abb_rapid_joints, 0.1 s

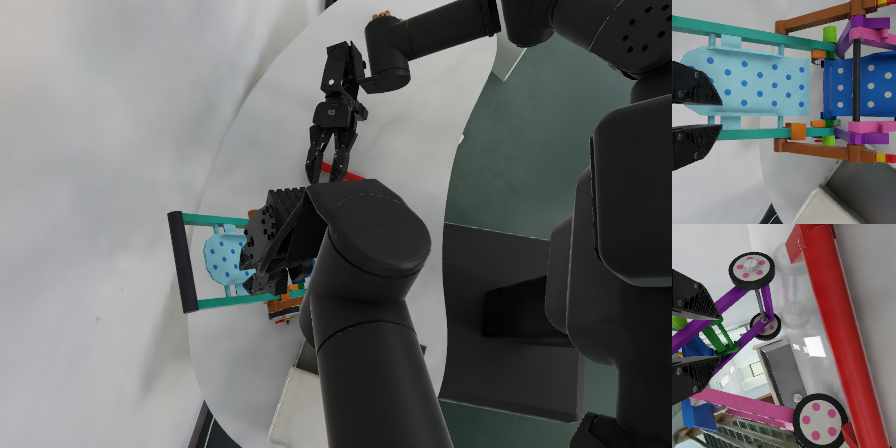R joints -30 -48 51 -72 129 2 -69, 411 -125 112, -2 98 -22, -94 6 33, 35. L joints 35 156 48 -121 16 17 -62, 461 106 343, 38 19 -91, -45 89 0, 19. Camera 329 160 963, 5 -23 -97, -98 -21 0
T_ROB_R: MoveAbsJ [-30.3,-47.7,50.6,-71.5,128.6,2.4,-69.4], vmax, fine, tool0;
T_ROB_R: g_MoveTo 34.9;
T_ROB_L: MoveAbsJ [35.1,156.0,47.8,-120.9,15.6,17.0,-61.8], vmax, fine, tool0;
T_ROB_L: g_MoveTo 19.5;

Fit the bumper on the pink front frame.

T_ROB_R: MoveAbsJ [-33.0,-45.6,51.7,-66.6,134.8,9.5,-74.1], vmax, fine, tool0;
T_ROB_R: g_MoveTo 35.8;
T_ROB_L: g_MoveTo 19.4;
